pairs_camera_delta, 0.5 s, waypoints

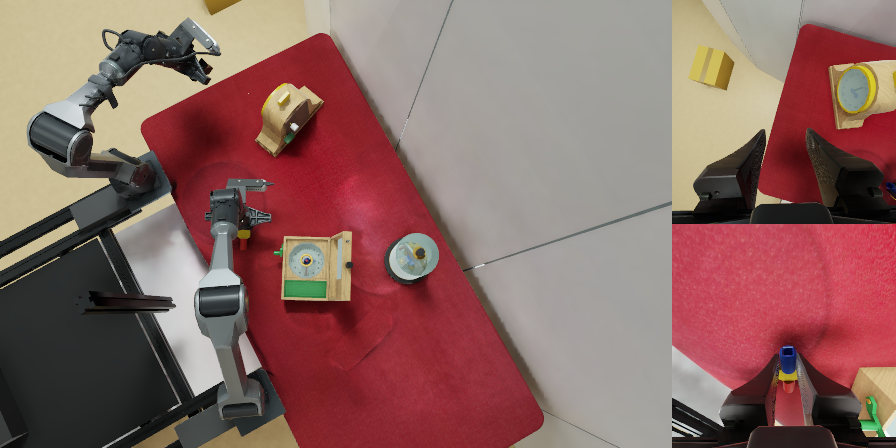R -245 -3 1384, 0 20 98, 100 3 0, 20. L -331 -394 1274, 31 -16 94, 71 70 -11, 51. Camera 1397, 0 -16 -99

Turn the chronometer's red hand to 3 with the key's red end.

R: position x=+2 y=-4 z=+13 rotation rx=+0.1 ry=-0.2 rz=-0.9 grip=-2 | L: position x=+0 y=+0 z=+1 rotation rx=-0.3 ry=+0.1 rz=+0.6 grip=-1
